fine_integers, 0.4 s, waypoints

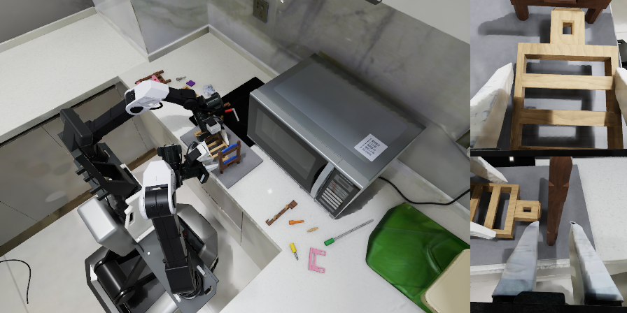R 319 -81 113, 89 -12 -45, -14 -99 -1, 29. L 398 -2 52, -12 -75 -65, -99 15 2, 84. Camera 37 -514 989, 35 39 -85, 74 -67 0
31871,-8096,11308,26119,-1933,16172,2902,39795,-214,5209,15623,-17937,7031,8364

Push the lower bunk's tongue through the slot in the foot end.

31868,-8029,11284,26110,-1930,16196,3016,40082,-323,5505,15534,-18017,7171,4238
